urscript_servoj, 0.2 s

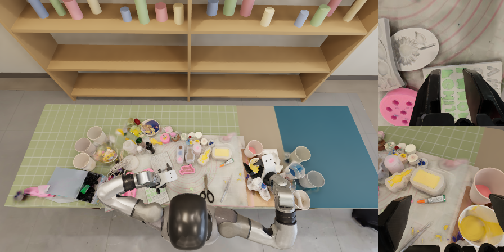R joints 39 -80 -78 -18 85 67 29, 232 -279 210, 73 31 -61, 35 -93 -5, 81. L joints -93 89 -77 -51 -98 67 -1, 159 123 64, 8 -24 -97, -96 -29 0, 21. Camera -11 6 1024, 45 0 -89, 1 -100 1
servoj([0.6794, -1.4043, -1.3595, -0.3056, 1.4837, 1.1638, 0.5036]) # right
rq_move(0) # right
servoj([-1.6300, 1.5501, -1.3472, -0.8897, -1.7124, 1.1693, -0.0106]) # left
rq_move(188) # left

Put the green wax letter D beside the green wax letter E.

servoj([-1.5790, 1.7477, -1.3584, -0.9120, -1.7002, 1.1252, -0.0273]) # left
rq_move(187) # left
